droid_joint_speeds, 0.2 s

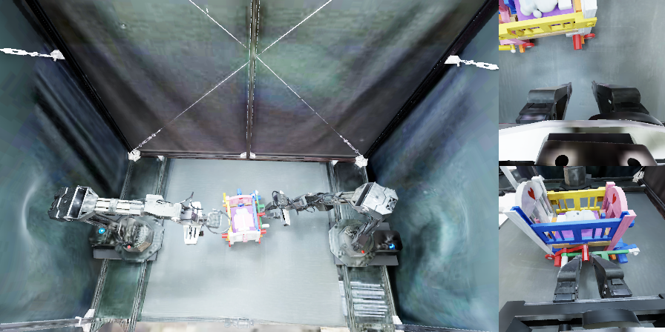R joints -34 7 53 -62 -44 33, 105 -74 78, -14 87 -47, 99 14 -5, 14. L joints 0 -20 32 0 63 0, 3 173 183, -1 -26 -97, -100 0 1, 27. Camera -262 9 1215, 47 -1 -88, 2 -100 2

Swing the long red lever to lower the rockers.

[0.00, -0.01, 0.03, 0.05, 0.00, -0.03, 0.54, 0.00, 0.00, 0.00, 0.00, 0.00, 0.00, 0.55]
